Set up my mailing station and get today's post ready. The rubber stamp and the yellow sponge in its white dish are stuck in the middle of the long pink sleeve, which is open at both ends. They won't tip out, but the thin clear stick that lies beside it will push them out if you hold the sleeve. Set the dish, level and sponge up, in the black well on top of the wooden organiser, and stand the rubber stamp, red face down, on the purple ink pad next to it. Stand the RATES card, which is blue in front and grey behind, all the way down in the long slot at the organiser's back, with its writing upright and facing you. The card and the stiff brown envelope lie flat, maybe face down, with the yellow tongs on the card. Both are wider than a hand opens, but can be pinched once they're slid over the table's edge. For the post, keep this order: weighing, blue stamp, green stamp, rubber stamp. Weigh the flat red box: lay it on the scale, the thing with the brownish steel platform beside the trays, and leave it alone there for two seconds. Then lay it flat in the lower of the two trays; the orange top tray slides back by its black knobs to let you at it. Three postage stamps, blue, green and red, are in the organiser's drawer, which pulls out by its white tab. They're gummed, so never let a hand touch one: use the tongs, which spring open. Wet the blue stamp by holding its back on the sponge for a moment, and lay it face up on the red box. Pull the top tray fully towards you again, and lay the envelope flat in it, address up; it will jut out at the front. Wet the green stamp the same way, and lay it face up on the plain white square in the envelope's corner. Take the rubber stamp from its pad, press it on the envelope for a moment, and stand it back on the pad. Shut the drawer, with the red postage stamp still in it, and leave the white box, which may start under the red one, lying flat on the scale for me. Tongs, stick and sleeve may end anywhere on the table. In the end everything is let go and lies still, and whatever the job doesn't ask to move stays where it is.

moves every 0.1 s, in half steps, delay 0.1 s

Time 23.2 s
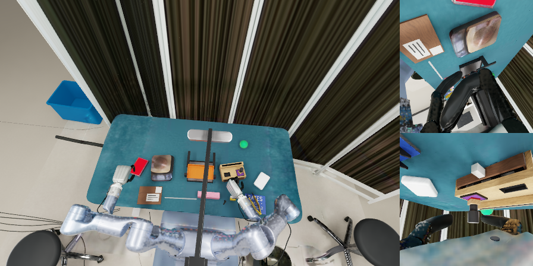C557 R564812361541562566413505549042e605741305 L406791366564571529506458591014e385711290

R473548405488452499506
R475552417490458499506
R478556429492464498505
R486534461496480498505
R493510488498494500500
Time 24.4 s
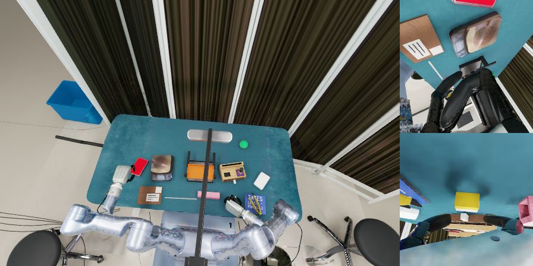C557 R558828341515569570401509513046e605746302 L406791366564571529506458591014e385711290

R500530498
R500516500500500500463
R500504500500500500463
R500500500500500500485
R500500500500500500485
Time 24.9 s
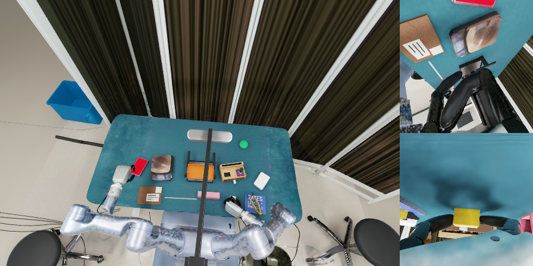C557 R558833340515569570401509513035e603748301 L406791366564571529506458591014e385711290

R500500500500500500485
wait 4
R500472506496502500490
R499442510492504500490
R498434540468514504490
R493442562446520507490
R492438577446524507490
R492444573446526507490
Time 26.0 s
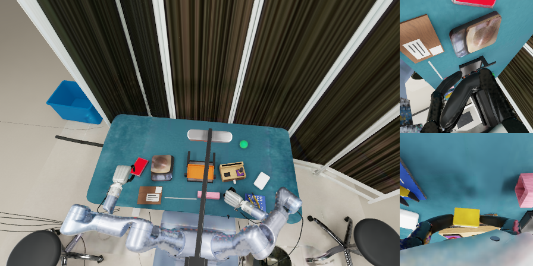C557 R556820348517588545403508522035e603726313 L406791366564571529506458591014e385711290

R492448569449530511490
R494450566455532513490
R493458560459538514490
R495462558463542514490
R497470550467544520490
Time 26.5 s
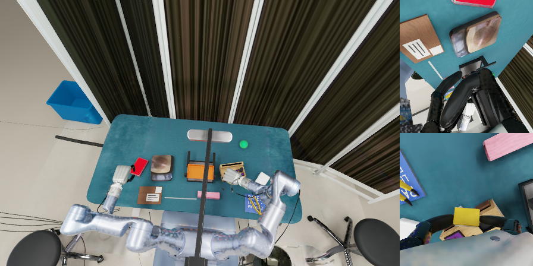C557 R553809363507600494413510549035e592699321 L406791366564571529506458591015e385711290

R499476546473546522490
R500486536481550527490
R496488532490552531490
R499496524490558529490
R495500520489562527490
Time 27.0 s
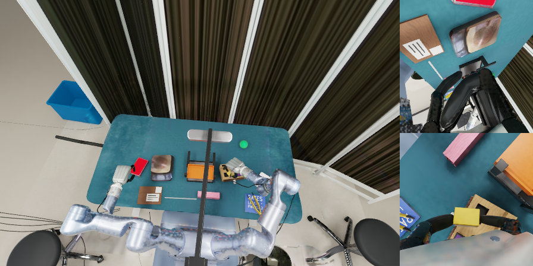C557 R552804373476594478442504581035e590696321 L406791366564571529506458591015e385711290

R495504514491564525490
R495504512495564522490
R495506510497566518490
R497510510499566516490
R496512506501566516490
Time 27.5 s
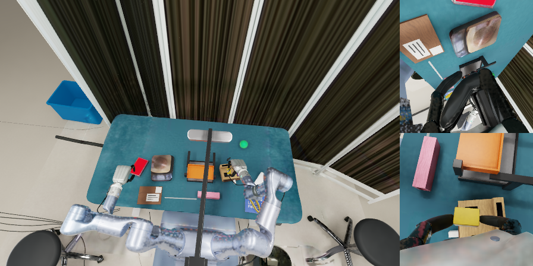C557 R551805377449586497496502600035e584701325 L406791366564571529506458591015e385711290

R498514504503566514490
R498516502505564512490
R498516502505564510490
R498516500506566508490e427558516
R496518498506566506490
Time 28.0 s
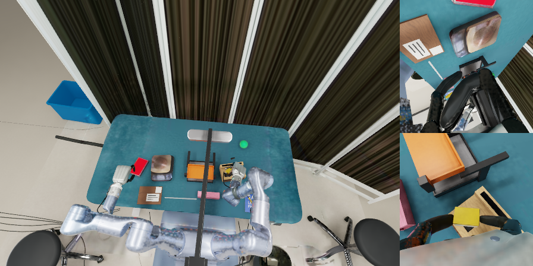C557 R551808379447579533553501585035e570714332 L406791366564571529506458591015e385711290

R498520496506564504490
R498518496506566506490
R498520494506566504490
R496522494506564504490
R496536494504542502490
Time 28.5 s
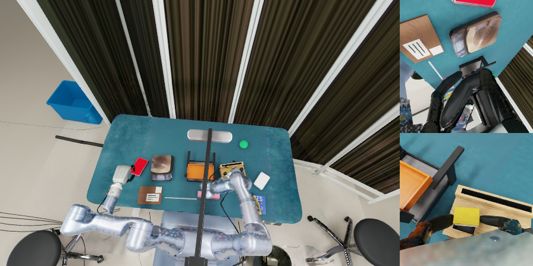C557 R551813379474573563592500539035e551729332 L406791366564571529506458591015e385711290

R498548494502520502490
R498532494500508500490
R498510496
hold
hold
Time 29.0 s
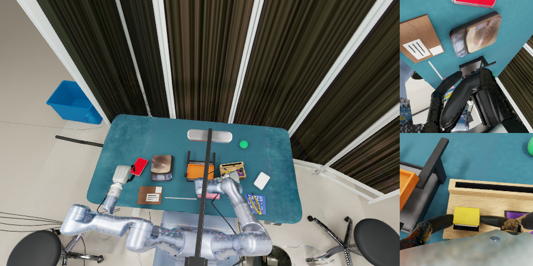C557 R550819379483572568597500525035e543737328 L406791366564571529506458591015e385711290

hold
R502506496
R502512496
R502512498
R500510500
R500506502
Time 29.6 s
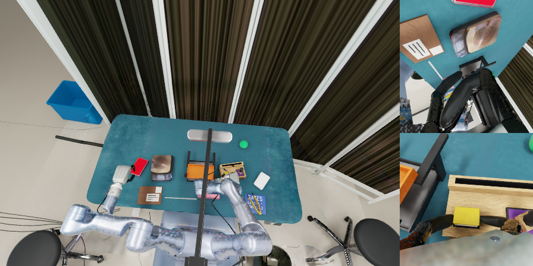C557 R550821378483572567597500525035e543738328 L406791366564571529506458591015e385711290

hold
hold
hold
R500506500
R500510500
R500508500
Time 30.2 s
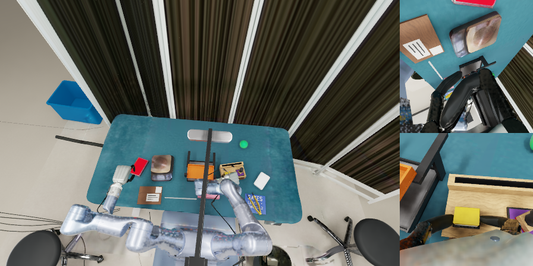C557 R550822378483572567597500525035e542739327 L406791366564571529506458591015e385711290

hold
hold
hold
R500500500500500500523
R500500500500500500523
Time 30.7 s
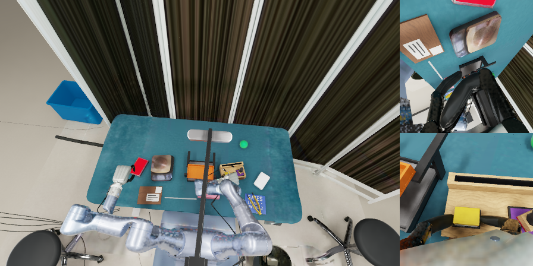C557 R550823378483572567597500525036e542740327 L406791366564571529506458591015e385711290

R500500500500500500510
R500500500500500500505
hold
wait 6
R502460500 L498492508496492500509
R502420500 L495484518492482498509
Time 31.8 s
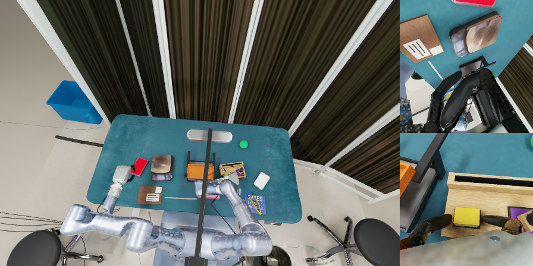C557 R550822378483572567597500525045e543738327 L406791366563572529505459591016e385711291

R514408501502492498500 L494510534486468497519
R522424497502484496500 L490544541480458495517
R545450487502472492500 L496560542477454489523
R561466485505460490500 L496560544477454491518
R573480478503454486500 L498558544479454491523
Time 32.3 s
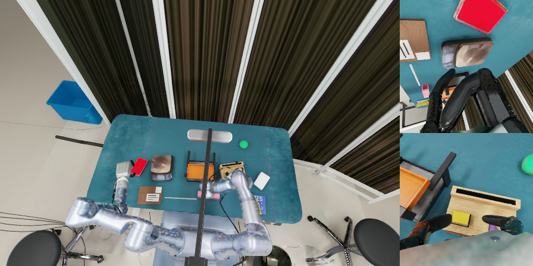C557 R556805376474572565591496541045e555725332 L402799375553577537474473593042e387713299

R573482478503450486500 L498556544479454491518
R573484478503450488500 L495558546478454493523
R575486476503450486500 L497558546480454495518
R573486476503450486500 L498558544480454493523
R573486476501450486500 L500560544478454493518
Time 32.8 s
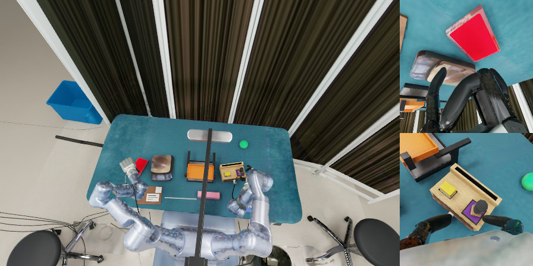C557 R574801370456574551563484576045e575718331 L399814386539583541436492577076e398723318

R573486476503450486500e580482467 L506534528488474495509
R573486474503450486500e580486463 L516512507498494494500
R573488472503450488500 L500504498
R573486474503450486500
R573488472501450486500
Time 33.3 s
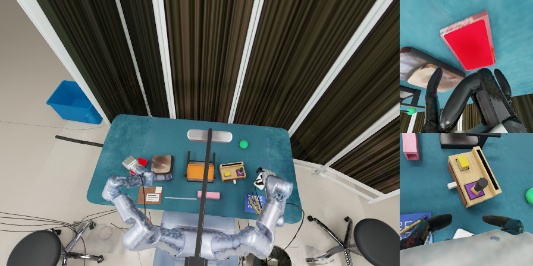C557 R592797364446578531520476595045e593716323 L399820391535585540425500566087e406727326

R573488474501450486500
R575488472503450484500
R573486472503448484500
R543492482501470490500
R514500491500492496500
